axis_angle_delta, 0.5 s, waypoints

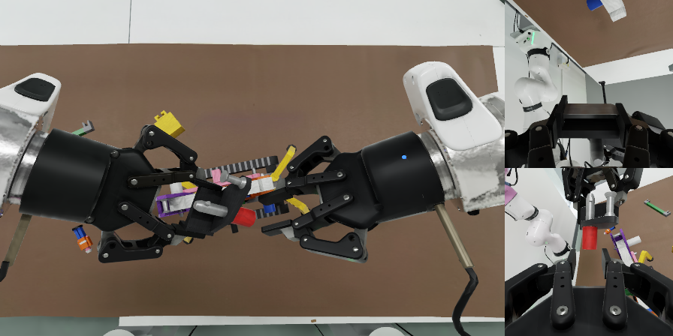R 444 -24 442, -28 85 -46, 90 7 -42, 36. L 449 56 437, -24 -77 -59, 94 -34 7, 55. Camera 462 0 748, 11 0 -99, 0 -100 0

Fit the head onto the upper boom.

right position: 0.0 -0.1 0.1; rotation: 0.57 -0.12 -0.81 0.1; gripper: 3.5
left position: 0.4 0.4 -0.1; rotation: -0.32 -0.82 -0.48 26.5; gripper: 1.5
